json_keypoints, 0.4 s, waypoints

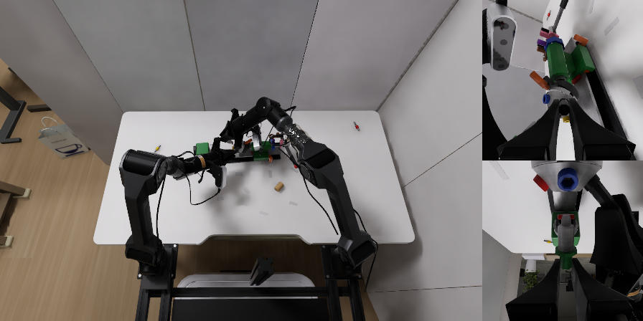R 413 96 153, -6 70 -71, -100 -8 1, 12. L 369 63 104, 48 -79 -38, -51 10 -85, 11. Camera -126 32 1012, 46 0 -89, 0 -100 0
{"right": {"points": [420.2, 12.4, 239.0, 429.0, 97.5, 153.3, 396.7, 95.0, 153.6]}, "left": {"points": [311.3, 157.7, 149.1, 361.3, 64.4, 90.5, 377.1, 61.4, 116.7]}}

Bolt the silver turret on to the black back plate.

{"right": {"points": [419.4, 5.7, 232.1, 422.6, 88.7, 144.9, 402.6, 87.2, 145.1]}, "left": {"points": [312.1, 152.3, 151.1, 364.9, 58.7, 96.6, 375.1, 56.7, 113.7]}}
